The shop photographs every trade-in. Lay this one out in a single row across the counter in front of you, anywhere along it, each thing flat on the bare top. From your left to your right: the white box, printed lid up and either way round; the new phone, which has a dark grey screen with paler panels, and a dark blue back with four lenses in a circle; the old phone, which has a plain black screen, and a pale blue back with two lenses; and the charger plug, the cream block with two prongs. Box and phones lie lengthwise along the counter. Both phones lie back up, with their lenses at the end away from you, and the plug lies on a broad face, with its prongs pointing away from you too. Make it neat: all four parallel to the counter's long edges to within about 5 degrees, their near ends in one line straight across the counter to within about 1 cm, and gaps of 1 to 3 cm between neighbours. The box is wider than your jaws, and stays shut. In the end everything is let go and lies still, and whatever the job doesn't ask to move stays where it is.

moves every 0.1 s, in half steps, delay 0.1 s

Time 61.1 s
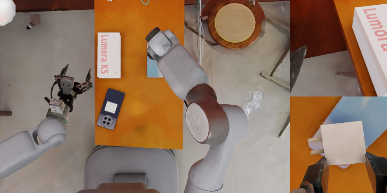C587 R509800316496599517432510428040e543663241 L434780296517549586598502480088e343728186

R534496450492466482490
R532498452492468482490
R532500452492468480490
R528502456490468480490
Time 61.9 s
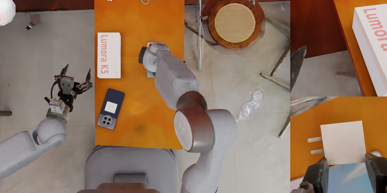C587 R523801297520598507477511403040e534657239 L434780296517549586598502480088e343728186

R510518478484472482490
R508524486484474482490e474532518
R508526492486476482490e486540522
R496520494490488492490
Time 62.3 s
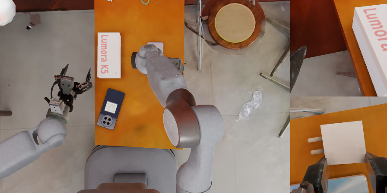C587 R526805293533595501498502400040e529661241 L434780296517549586598502480088e343728186

R492514498
R496512504e524516508
R498516500e532520510
R494518496
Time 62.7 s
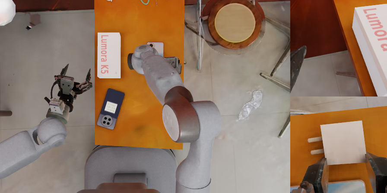C587 R526809293535593500502499400040e529666243 L434780296517549586598502480088e343728186

R496510498
R498508502
R498510504
R498512502e518514506
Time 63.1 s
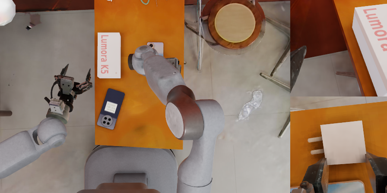C587 R525811292535594499501499400040e532668245 L434780296517549586598502480088e343728186

R498512500e520516506
R496508498
R496502500
hold
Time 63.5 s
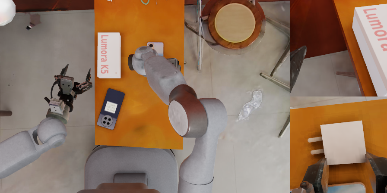C587 R525813292535594499501499400040e533670245 L434780296517549586598502480088e343728186

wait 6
R500500500500500500540
R500500500500500500540
R500500500500500500540
R500500500500500500527
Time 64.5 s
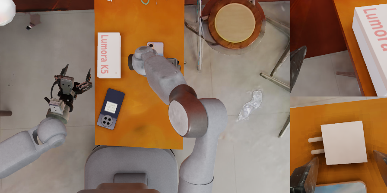C587 R525813292535594499501499400069e534670246 L434780296517549586598502480088e343728186

R500500500500500500513
R500500500500500500506
hold
hold
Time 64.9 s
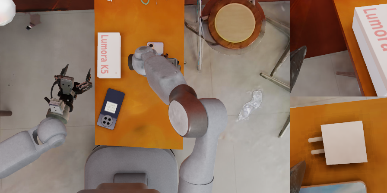C587 R525813292535594499501499400088e534670245 L434780296517549586598502480088e343728186

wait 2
R492476500
R482450500
R460442492506504516500
R446448482510510532500
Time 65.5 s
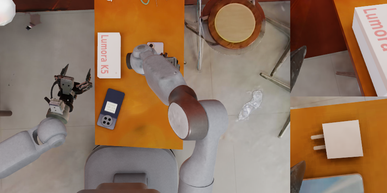C587 R522807292533595500500499400088e535667244 L434780296517549586598502480088e343728186

R448464468508512536500
R446478466508512536500
R444490460508514536500
R446492458508516536500e554480470
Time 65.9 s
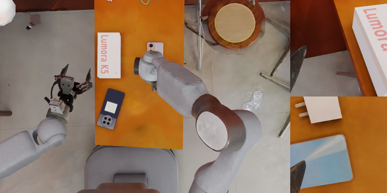C587 R511801288509600505490506401088e551660238 L434780296517549586598502480088e343728186

R444496456506518534500e536478472
R458498460508520528500
R454502456508522530500
R446500452506522532500e550510482
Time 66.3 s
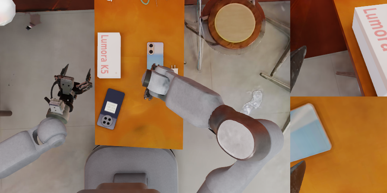C587 R500800281486598513474509404088e562659233 L434780296517549586598502480088e343728186

R446502450502524528500e534512488
R452502454502528522500
R446502454502530524500
R444504450500528524500
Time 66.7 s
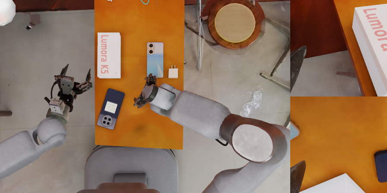C587 R490799275470593522453505412088e570663231 L434780296517549586598502480088e343728186

R446504450498530520500
R444504452498532518500
R442502450494532516500
R444504448492532514500
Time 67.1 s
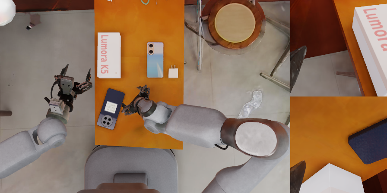C587 R480799268464588530432497427088e573669233 L434780296517549586598502480088e343728186

R444502454492532514500
R446504452492532514500
R454502460488532510500
R458504460482530504500
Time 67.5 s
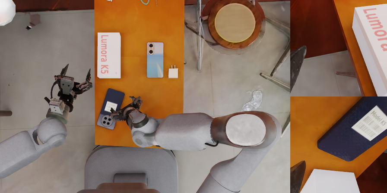C587 R470799261464587535416487448088e569676238 L434780296517549586598502480088e343728186

R462500474482532504500
R466498480484532504500e476534520
R474500484482530502500
R474500484478530500500
